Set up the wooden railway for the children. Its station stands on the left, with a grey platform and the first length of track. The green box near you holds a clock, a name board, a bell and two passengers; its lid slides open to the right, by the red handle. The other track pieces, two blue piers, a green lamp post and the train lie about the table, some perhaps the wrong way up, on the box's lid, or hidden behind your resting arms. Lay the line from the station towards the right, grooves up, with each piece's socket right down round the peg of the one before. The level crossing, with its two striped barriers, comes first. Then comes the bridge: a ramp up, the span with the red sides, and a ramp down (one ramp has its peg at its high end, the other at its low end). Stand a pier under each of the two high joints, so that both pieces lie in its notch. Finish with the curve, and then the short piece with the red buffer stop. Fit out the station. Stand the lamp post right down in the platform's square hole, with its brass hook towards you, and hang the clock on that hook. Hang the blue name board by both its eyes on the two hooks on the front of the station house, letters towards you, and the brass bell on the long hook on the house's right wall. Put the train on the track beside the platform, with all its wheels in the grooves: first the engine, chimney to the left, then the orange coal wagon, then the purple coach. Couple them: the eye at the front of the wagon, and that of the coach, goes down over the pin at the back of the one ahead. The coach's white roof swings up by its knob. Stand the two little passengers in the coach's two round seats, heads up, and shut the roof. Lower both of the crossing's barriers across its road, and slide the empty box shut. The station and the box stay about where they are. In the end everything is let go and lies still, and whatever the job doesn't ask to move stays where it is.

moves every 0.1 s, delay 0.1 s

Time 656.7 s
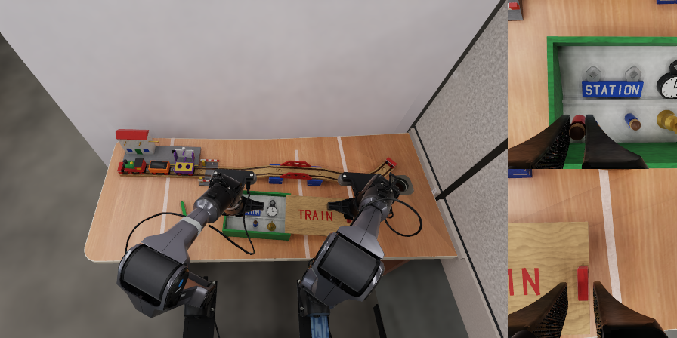C560 R573708332500598517600501494021 L486707338501598520600500496013

L453490541
L452498543
L453500544499501500500
L453500545
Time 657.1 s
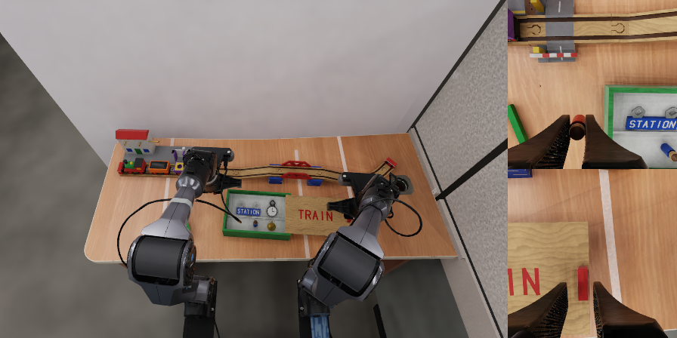C560 R573708332500598517600501494021 L470703352501598520600500497013

L453500545499500500500
L453501545
L454505545
L454508544499500500500
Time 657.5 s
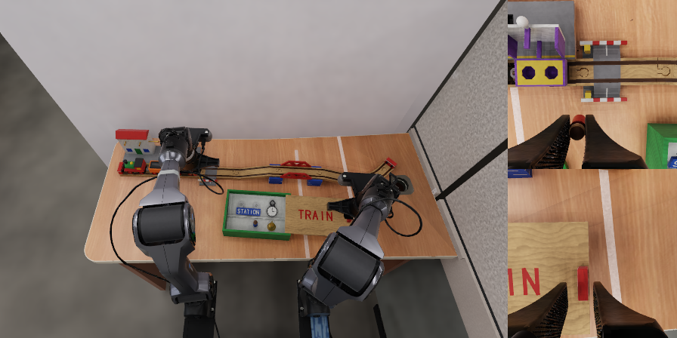C560 R573708332500598517600501494021 L454703368500598520600500498013

L464515531
L473521519
L487517508
L495509506
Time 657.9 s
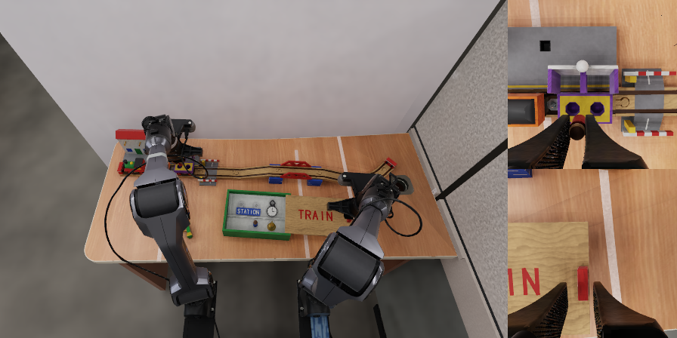C560 R573708332500598517600501494021 L442708377500598518600500498013

L499502506
L499499506
L500500505
L500500504
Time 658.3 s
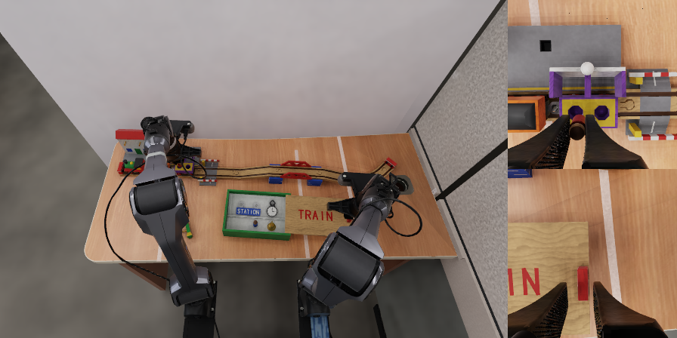C560 R573708332500598517600501494021 L442709378501598518600500498013

L500501502
hold
hold
hold
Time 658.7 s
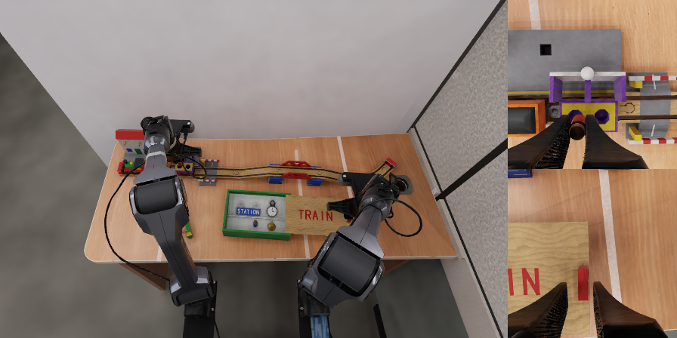C560 R573708332500598517600501494021 L442710379501598519600500498013

hold
L498502500
L496504500
L496505500
L496506500
L498507500
L499506499
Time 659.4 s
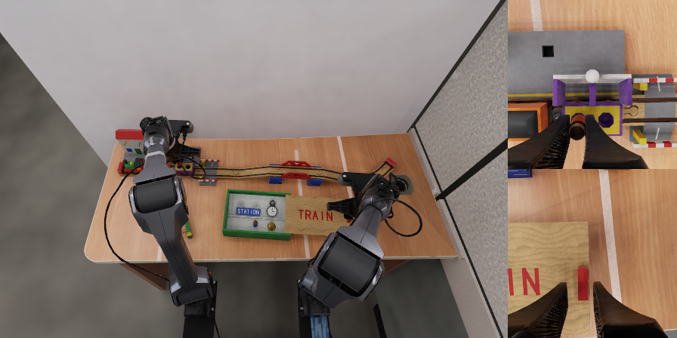C560 R573708332500598517600501494021 L441711379501598519600500497013

L500505498
L500503497
L500503496
L500503496
